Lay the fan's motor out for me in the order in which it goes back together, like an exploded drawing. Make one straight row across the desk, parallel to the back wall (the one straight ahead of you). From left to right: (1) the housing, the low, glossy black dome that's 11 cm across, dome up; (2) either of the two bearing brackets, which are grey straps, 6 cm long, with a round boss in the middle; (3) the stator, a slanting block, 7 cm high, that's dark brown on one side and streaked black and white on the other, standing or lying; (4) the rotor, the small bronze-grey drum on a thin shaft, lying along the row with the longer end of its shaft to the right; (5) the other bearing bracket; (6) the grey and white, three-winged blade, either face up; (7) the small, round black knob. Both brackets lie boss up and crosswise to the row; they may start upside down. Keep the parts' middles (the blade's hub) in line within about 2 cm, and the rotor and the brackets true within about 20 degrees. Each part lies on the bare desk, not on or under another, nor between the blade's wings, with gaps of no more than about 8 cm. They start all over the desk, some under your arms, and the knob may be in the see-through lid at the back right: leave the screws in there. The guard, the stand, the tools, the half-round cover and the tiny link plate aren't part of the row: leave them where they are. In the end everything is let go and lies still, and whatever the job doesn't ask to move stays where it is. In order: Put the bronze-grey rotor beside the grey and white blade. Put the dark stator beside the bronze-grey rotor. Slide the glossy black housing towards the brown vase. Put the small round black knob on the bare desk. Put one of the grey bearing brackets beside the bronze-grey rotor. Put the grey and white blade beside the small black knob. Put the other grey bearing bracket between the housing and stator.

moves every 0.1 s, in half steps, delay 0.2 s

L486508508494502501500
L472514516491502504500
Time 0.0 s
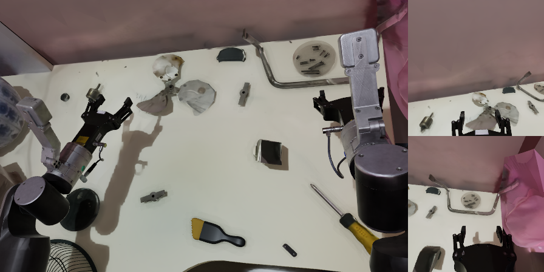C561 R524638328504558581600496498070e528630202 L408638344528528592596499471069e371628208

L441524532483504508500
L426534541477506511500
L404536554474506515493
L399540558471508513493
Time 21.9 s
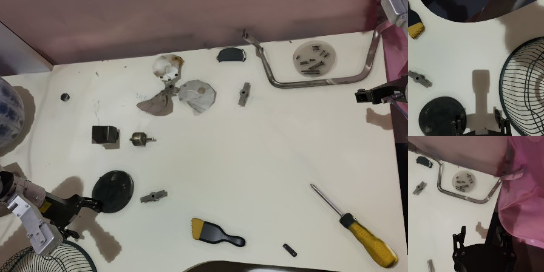C561 R541646332488582556598500521070e572582220 L377669282519597483433500426068e319566242

L503482502
L502466501
L512456533500488500500
L525454562500476500500
L538468587503470499500
L543480594501468498500
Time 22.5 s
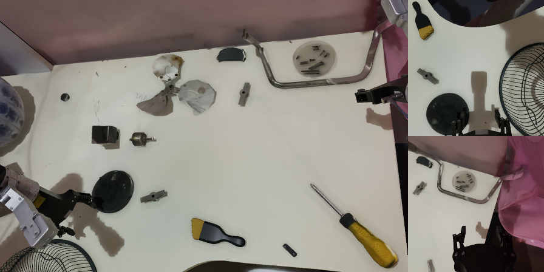C561 R541646332488582556598500521070e572582220 L380661290520597485442499418068e320568245

L538488572502476497500
L527492552502484497500
L511496523500492500500
L505498510
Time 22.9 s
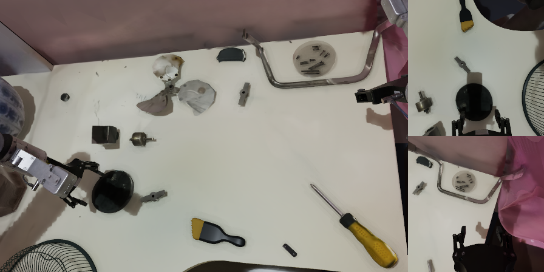C561 R541646332488582556598500521070e572582220 L386659302523597489456500410068e323573250

hold
hold
hold
hold
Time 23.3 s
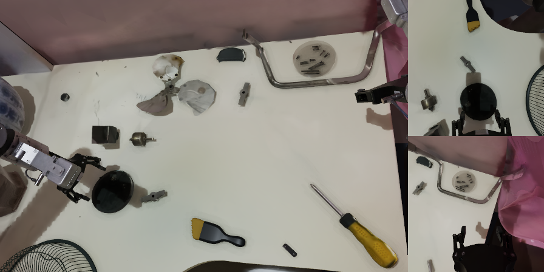C561 R541646332488582556598500521070e572582220 L386659303523597489456500410068e323575252

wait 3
L520502491
L537506482
L574518463
L597528449
L576548457
L541566476
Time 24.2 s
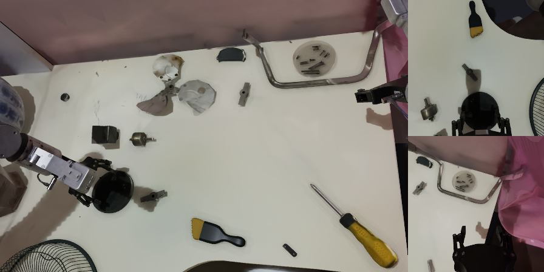C561 R541646332488582556598500521070e572582220 L400663297523597490457501410068e326579254

L505558491
L493540496e503500507
L476520509e496484502
L465504516
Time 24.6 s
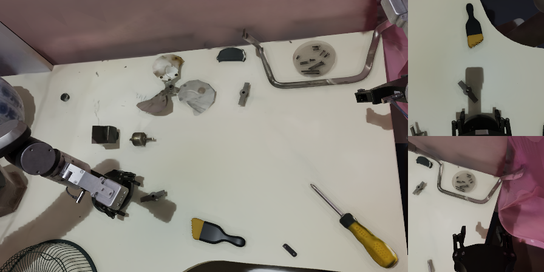C561 R541646332488582556598500521070e572582220 L402673295524597489456500410068e328583256

L438500528500504500500
L422500532500508500500
L408500540501510503500
L410500539502514501500
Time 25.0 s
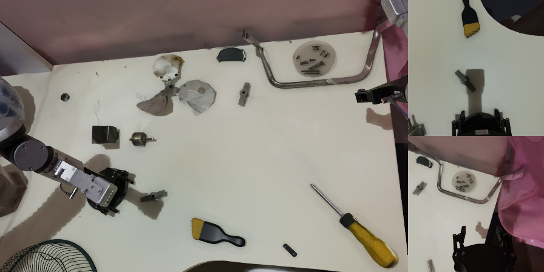C561 R541646332488582556598500521070e572582220 L390673300523596487451500413068e326580256

L412500544502518501500
L412500544499522502500
L418500550500524500500
L423500553502524501500
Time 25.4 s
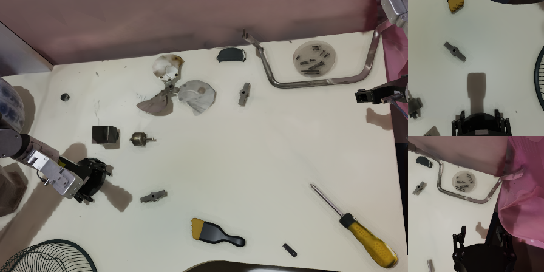C561 R541646332488582556598500521070e572582220 L373673309521596483437500422069e326578256

L425500557502520501500
L430500560500518500500
L434500565502516501500e530500551
L440498571503514499500e536496560
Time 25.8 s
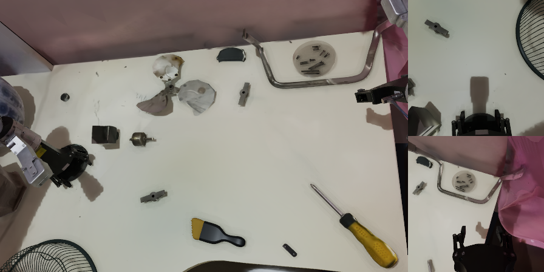C561 R541646332488582556598500521070e572582220 L357674320518596480426500433069e330580263

L451496561502510501500
L465498549500506500500
L484500523
L495500509
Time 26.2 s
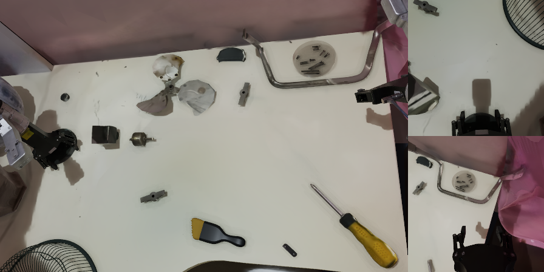C561 R541646332488582556598500521070e572582220 L349673330516596480421500438069e335580270

hold
hold
hold
L506484490
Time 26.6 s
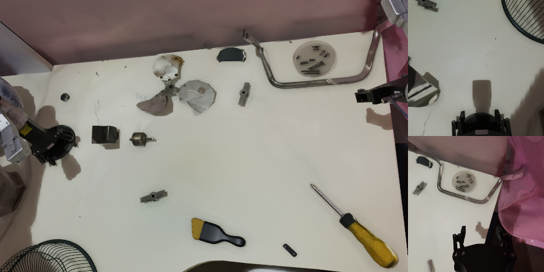C561 R541646332488582556598500521070e572582220 L348673331516596479421500438069e336580271

L512468484
L507444497502486497500
L499426513503470495500
L490446531505450491500e479460485
L487472541507436488500
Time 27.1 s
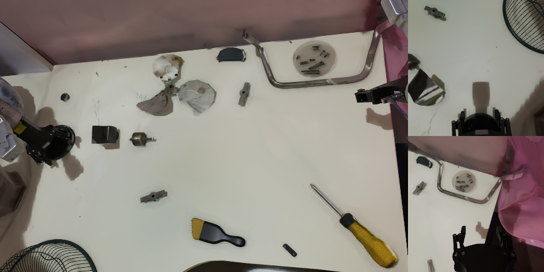C561 R541646332488582556598500521070e572582220 L350663330521596482428502430069e333577269

L485492540506428487495
L483498539506428487495
L485502540506430487493
L486502538506430487500
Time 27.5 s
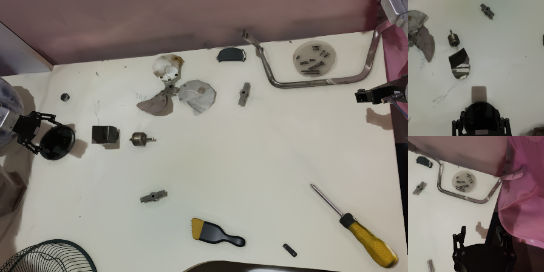C561 R541646332488582556598500521070e572582220 L349660340535594501472511405065e330573265

L489502538506430487495
L488502535504430486500
L488502535504430486500
L487504537506430487500
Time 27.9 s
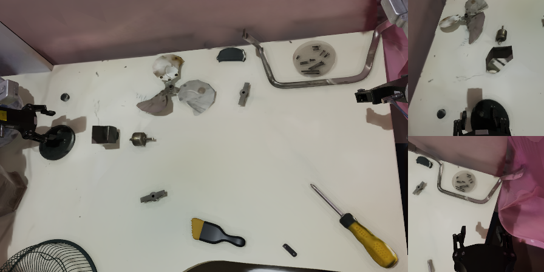C561 R541646332488582556598500521070e572582220 L346659349538589524525515404059e327573260

L488504535506432487495
L489504533504432486495
L489502533504430486494
L491502534503432488500
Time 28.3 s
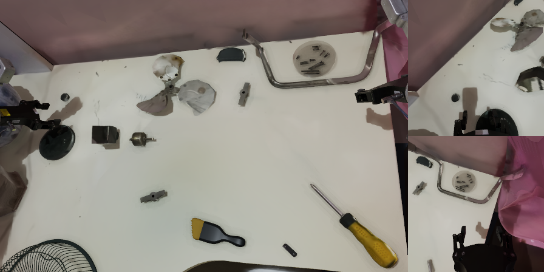C561 R541646332488582556598500521070e572582220 L344660358528584546571514431055e325573256

L491504534503432488495
L497504536506432487500
L499506532506438487500
L501506529503444488500
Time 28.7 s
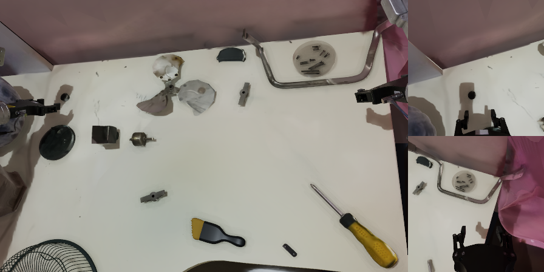C561 R541646332488582556598500521070e572582220 L340659367507580559597507478050e326576256

L501504524504458490500
L502502520502470492500e515532509
L498502508500484496500e510522504
L504504500
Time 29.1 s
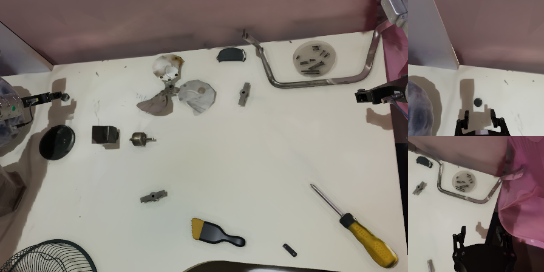C561 R541646332488582556598500521070e572582220 L339660372493579561599501510050e328581258

hold
hold
hold
L498516508
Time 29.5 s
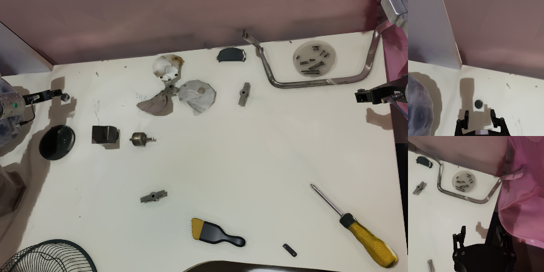C561 R541646332488582556598500521070e572582220 L340660372493579561599500512050e330584260

L497532517
L498548527
L496556533
L499546528
L500532519
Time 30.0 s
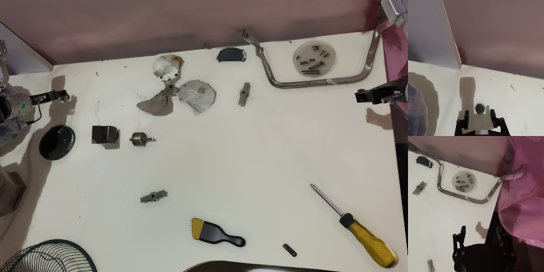C561 R541646332488582556598500521070e572582220 L339669377493579561599500512050e333587263

L499514509502500501460
L501504503501500503460
L500500500499500502462
L502500501500502500477
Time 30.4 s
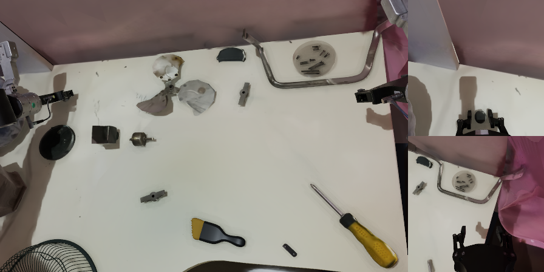C561 R541646332488582556598500521070e572582220 L338673379492579561599500513024e337590267

L500500500500502500477
L498500499500500500477
L499486497
L498470496
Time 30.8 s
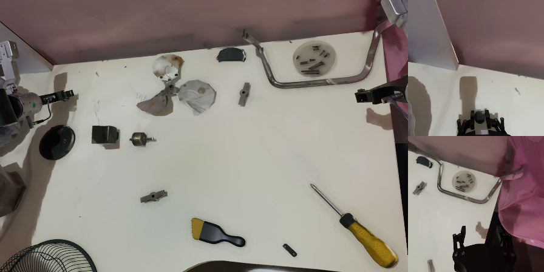C561 R541646332488582556598500521070e572582220 L339672379492579561599500512024e336590266

L499460497
L499458497
L501474498
L499488502
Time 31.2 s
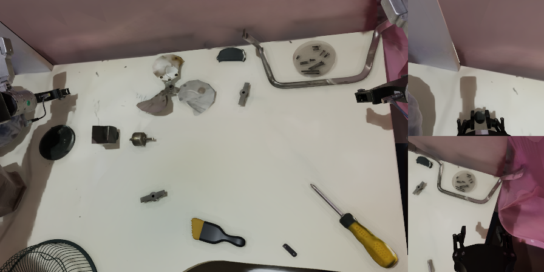C561 R541646332488582556598500521070e572582220 L339666378492579561599500512024e335588265

hold
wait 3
L506480499
L512462496
L546450486500506500490
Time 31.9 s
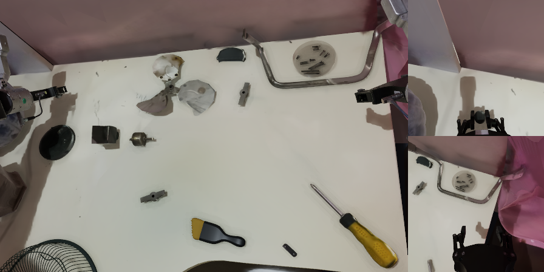C561 R541646332488582556598500521070e572582220 L340663378492579561599500512024e333586264

L576448476500512500490
L608468465500520500490
L619490458500522500490
L628504456500524500490
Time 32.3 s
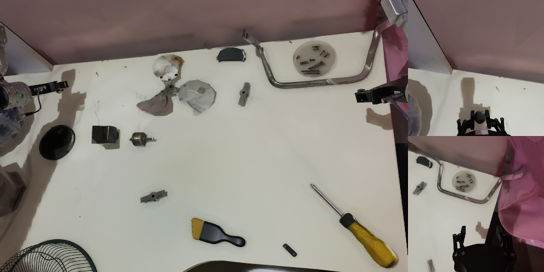C561 R541646332488582556598500521070e572582220 L353655374496579561600501505024e331584262

L626504455500524500490
L629504455500524500490e513530498
L630504456501526498490e520538503
L634506453499526497490
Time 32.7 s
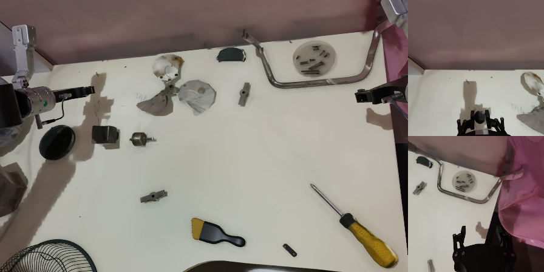C561 R541646332488582556598500521070e572582220 L378655365506579561599502489024e332586261

L630504456498524499490
L633502455498524499490
L632500457501524498490
L634498458501526498490
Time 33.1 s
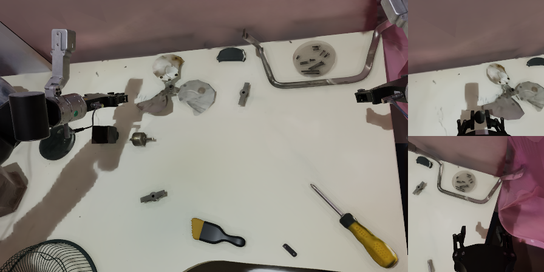C561 R541646332488582556598500521070e572582220 L407656355518579559595501470024e338594264

L633500455498526499490
L633498455500524500490e561548523
L633498455501524498490e567550520
L637500453499524497490
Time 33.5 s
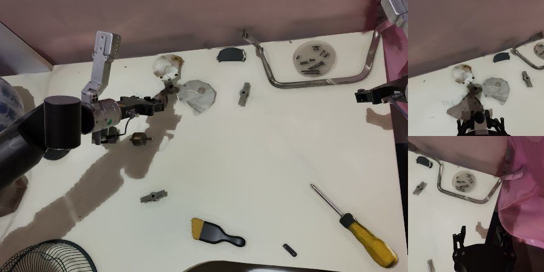C561 R541646332488582556598500521070e572582220 L429655348526579556590502456024e346600269

L631500454498524499490
L632500457498524499490
L628500459501524498490
L629500457501524498490
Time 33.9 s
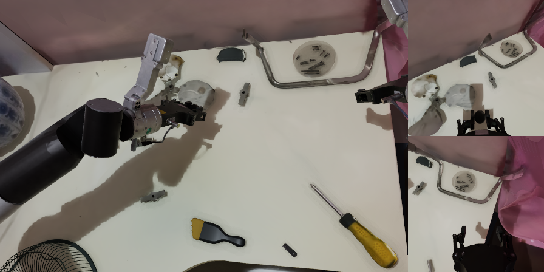C561 R541646332488582556598500521070e572582220 L459655337537579549580500440024e363607275

L629500455500524500490
L630500456500524500490
L630500456500524500490
L618524460500522500490
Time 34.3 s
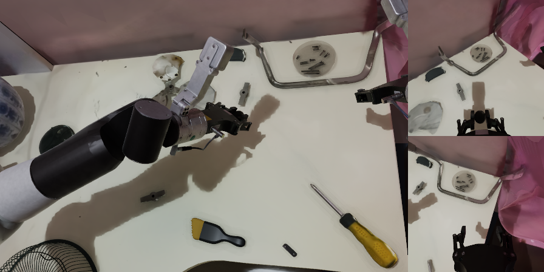C561 R541646332488582556598500521070e572582220 L484656329544579542569500427024e380609280

L607546463500520500490
L557568479500512500490
L520572491
L496562500
